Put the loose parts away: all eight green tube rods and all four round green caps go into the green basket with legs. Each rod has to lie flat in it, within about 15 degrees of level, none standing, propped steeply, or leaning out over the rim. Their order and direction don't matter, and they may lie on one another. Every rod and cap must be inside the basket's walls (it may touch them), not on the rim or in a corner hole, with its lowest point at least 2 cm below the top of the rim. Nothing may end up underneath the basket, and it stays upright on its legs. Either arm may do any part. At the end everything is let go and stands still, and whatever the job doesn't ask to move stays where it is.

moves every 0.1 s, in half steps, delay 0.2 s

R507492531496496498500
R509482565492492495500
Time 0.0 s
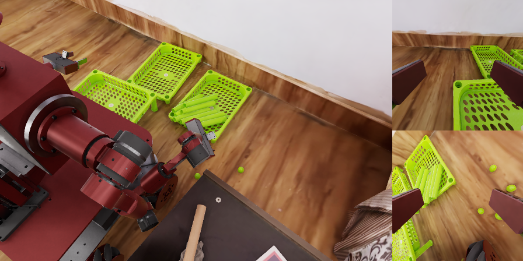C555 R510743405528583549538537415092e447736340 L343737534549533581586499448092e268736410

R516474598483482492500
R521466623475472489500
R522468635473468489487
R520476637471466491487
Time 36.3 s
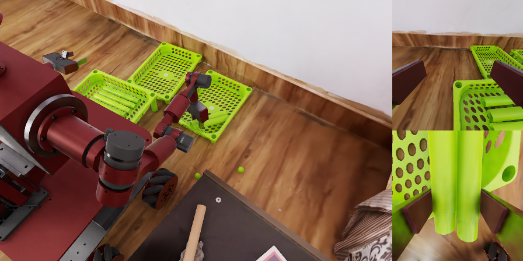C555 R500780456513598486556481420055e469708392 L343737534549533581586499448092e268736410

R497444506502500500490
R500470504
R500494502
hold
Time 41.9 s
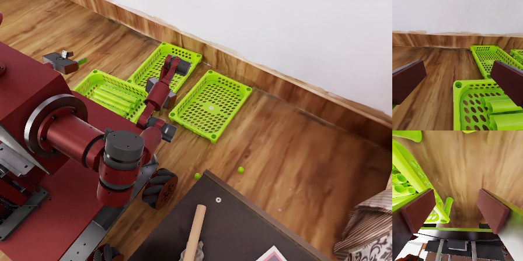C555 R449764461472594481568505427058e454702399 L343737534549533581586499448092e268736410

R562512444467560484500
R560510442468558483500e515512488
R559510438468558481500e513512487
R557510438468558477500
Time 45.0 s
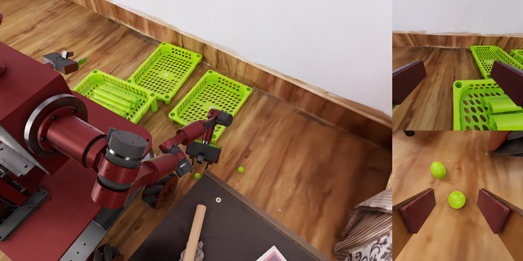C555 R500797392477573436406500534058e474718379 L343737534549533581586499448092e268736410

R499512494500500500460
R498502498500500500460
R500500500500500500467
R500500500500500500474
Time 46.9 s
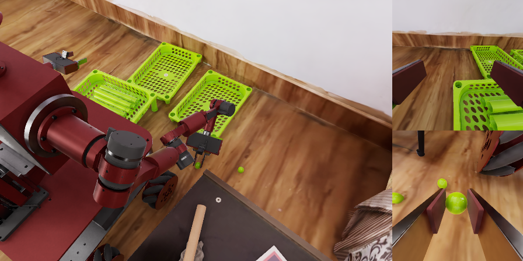C555 R497781399474570433405494530027e473712386 L343737534549533581586499448092e268736410

R432466613533470516490
R430464611533470514490
R426462613533468514490
R428462609531468511490
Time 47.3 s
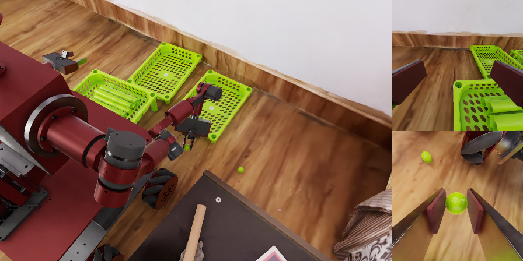C555 R485775418477580444403479510027e463708392 L343737534549533581586499448092e268736410

R424462609531466509490
R420462606529464509490
R419460604531462507490
R415460602534462506490
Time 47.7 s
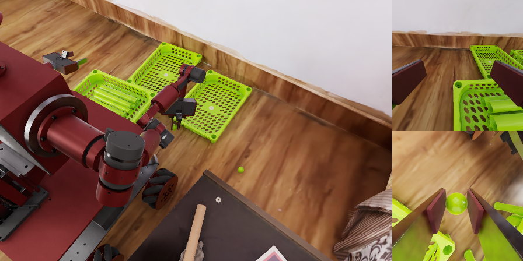C555 R467766445483591461407472476027e451700400 L343737534549533581586499448092e268736410

R411462597532460503490
R409462597534456500490
R406472595537452496490
R400484594539448494490
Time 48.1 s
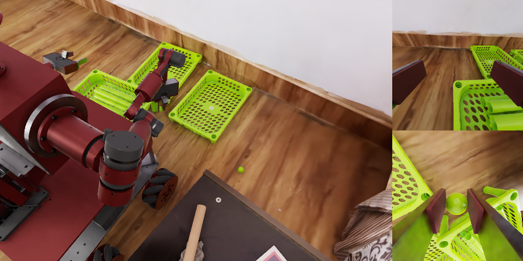C555 R451759464489597479419478446027e441694404 L343737534549533581586499448092e268736410

R408520587539446490490
R419554578538446486490
R444590554528460487490
R468612533519472490490
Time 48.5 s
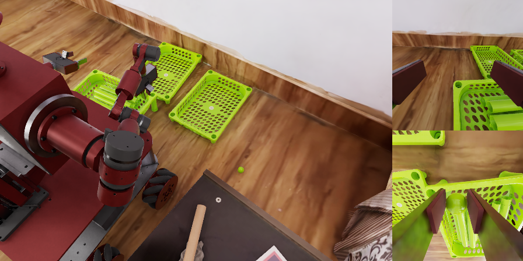C555 R430761487500600509452508413027e429693402 L343737534549533581586499448092e268736410

R486592515511484495490
R496568504504494498490
R500546502
R502530500
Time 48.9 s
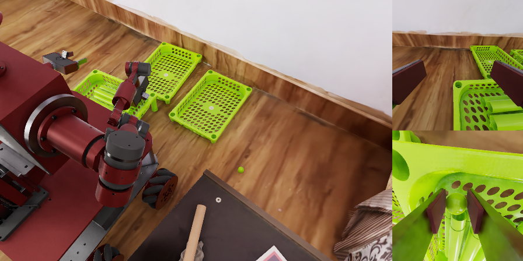C555 R425781491502598519466518408027e429697399 L343737534549533581586499448092e268736410

R500514500
hold
hold
hold
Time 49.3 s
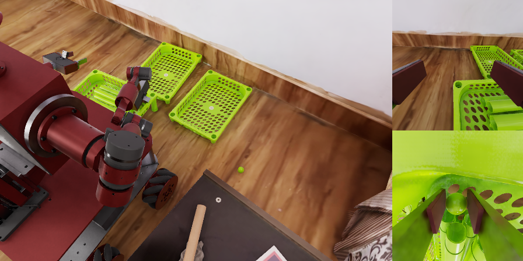C555 R425785491502598519466518408027e431697400 L343737534549533581586499448092e268736410

hold
R500500500502500500515
R500500500502500500515
R500500500500500500510
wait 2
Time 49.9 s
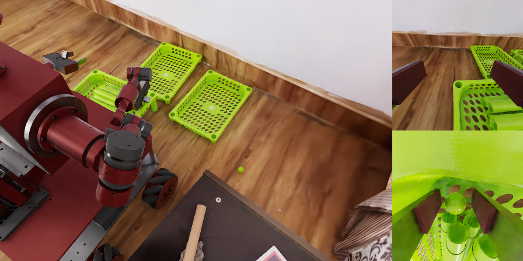C555 R425785491502598519465519408042e430697400 L343737534549533581586499448092e268736410

hold
R500468498
R499434494498502502500
R503398488491514507500
R509380475485522512500
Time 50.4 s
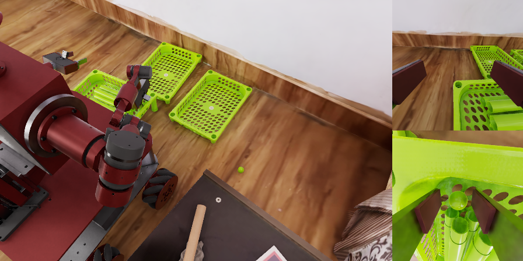C555 R426778491502598519465519408042e429696400 L343737534549533581586499448092e268736410

R541390458476534516500
R569408441470544517500
R590442429470544515506
R603466422470544513506
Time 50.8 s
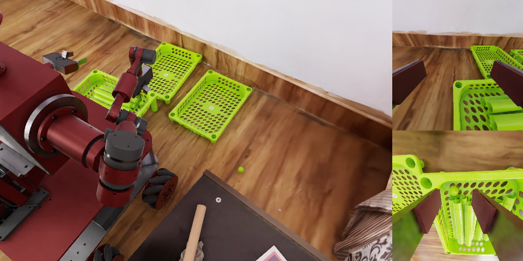C555 R433755481493600502442498419042e430693402 L343737534549533581586499448092e268736410

R609486417471542509505
R610498415473540505500
R606506411474538503500
R600514406472536503500
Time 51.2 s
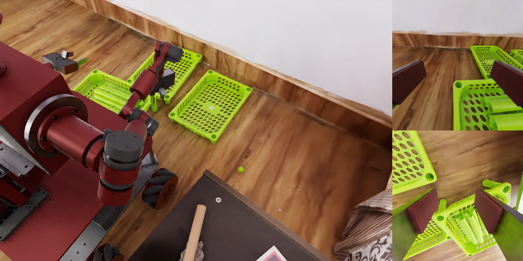C555 R453751466485598486422480440050e440694404 L343737534549533581586499448092e268736410

R595518403472536499500
R591522399472536497500
R584526394472536497500
R580528392472534495500
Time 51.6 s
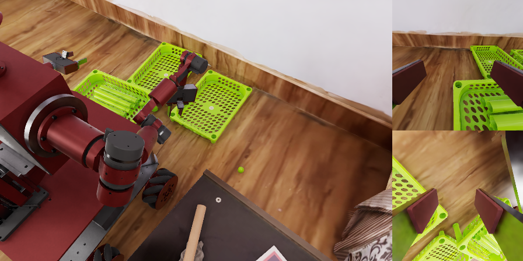C555 R474753446478593471410470470050e452700400 L343737534549533581586499448092e268736410

R574534387473534493500
R569536385473534491500
R565540384471532489500
R561544384469532487500
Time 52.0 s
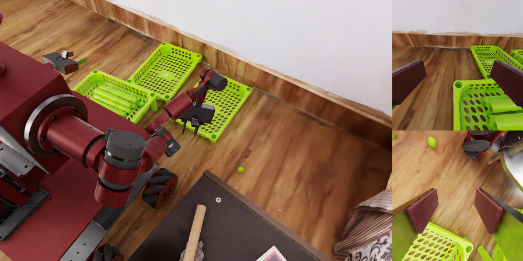C555 R493761419472586458404472505050e463709391 L343737534549533581586499448092e268736410

R553552383467534486500
R546556384465536484500
R533570393468532483500
R520582402470528483500
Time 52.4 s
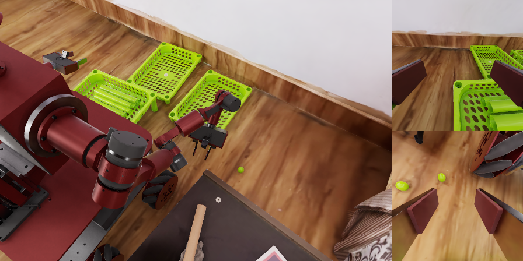C555 R504771394468577445407487536050e470717381 L343737534549533581586499448092e268736410

R503572432479516490500
R492558459490506497500
R494530481
R498506496
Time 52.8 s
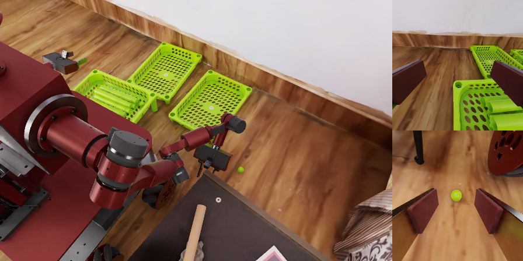C555 R506787378467571437413502549050e473721374 L343737534549533581586499448092e268736410

hold
hold
R495528487
R489556473
R489552473
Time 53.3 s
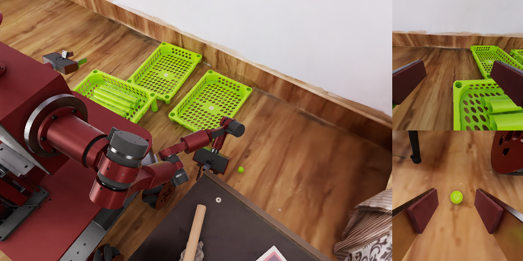C555 R505790377467571437413502549050e473722372 L343737534549533581586499448092e268736410

R490540481
R492530485
R493522487
R497512494500500500460
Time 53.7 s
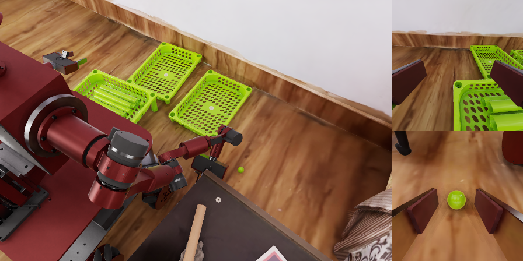C555 R503799372467570437413502549050e472724369 L343737534549533581586499448092e268736410

R500502498500500500460
R500500500500500500474
R500500500498500500474
R500500500500500500474
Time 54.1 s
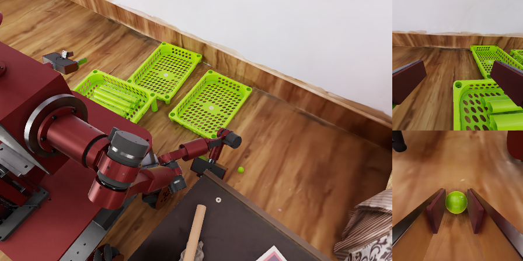C555 R503801371467570437413502549027e472725368 L343737534549533581586499448092e268736410

R500482502
R500462504498500500490
R497438512490500503490e495484530
R496422520485500506490e506474541
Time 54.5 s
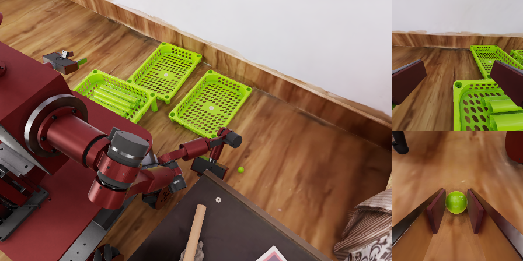C555 R503797371466570437413503549027e472724370 L343737534549533581586499448092e268736410

R497432526483498506490
R497446526481498508490
R498470516489500505490
R502492504
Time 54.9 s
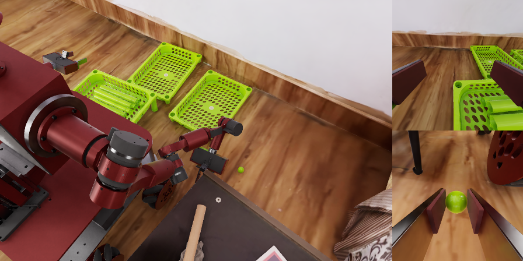C555 R502784375464561429412504548027e473720375 L343737534549533581586499448092e268736410

hold
hold
R487494527508496503490
R476490556515490506490
R459482586523484508490
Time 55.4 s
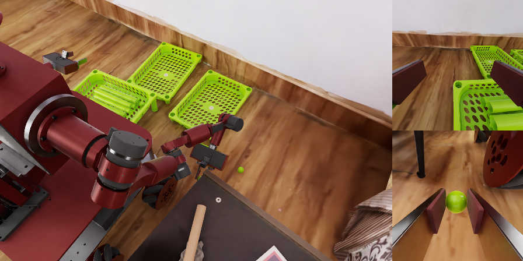C555 R501781378464560428412503547027e474717379 L343737534549533581586499448092e268736410

R448476609529480511490
R442474615529476515490
R440474614527476515490
R436472612527476513490
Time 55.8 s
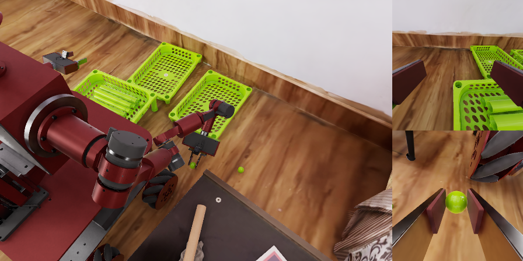C555 R491777399467570436407487533027e466712387 L343737534549533581586499448092e268736410

R434470610527474515490
R430468607525472513490
R429466605525470511490
R421466600527470511490
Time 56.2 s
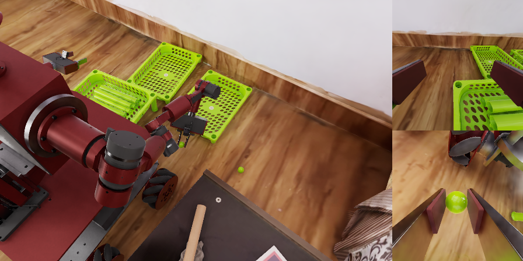C555 R477771423472578445404473511027e459703397 L343737534549533581586499448092e268736410

R417466598527470511490
R414464593529466507490
R410464589532464505490
R403466584532462505490
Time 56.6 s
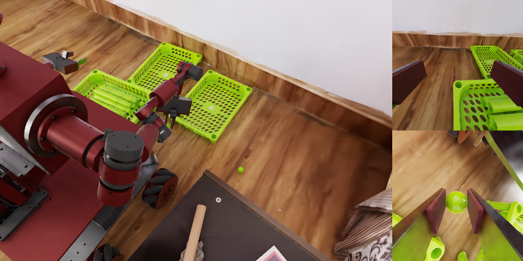C555 R459763445478587456408466481027e449695403 L343737534549533581586499448092e268736410

R399466580534460502490
R393478577536456498490
R393490577539452496490
R402528572539452494490
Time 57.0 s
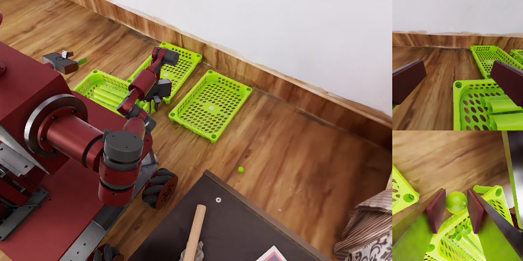C555 R441757461486595472418473450027e435690405 L343737534549533581586499448092e268736410

R417564566537452490490
R443590544527462491490
R469608525517476494490
R489588511509488495490
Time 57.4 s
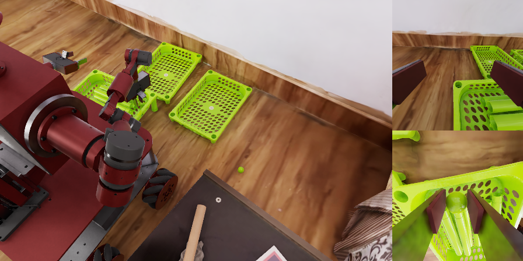C555 R422766476497600497441496420027e422691400 L343737534549533581586499448092e268736410

R496562504504494498490
R500542502
R500530500
R500516500
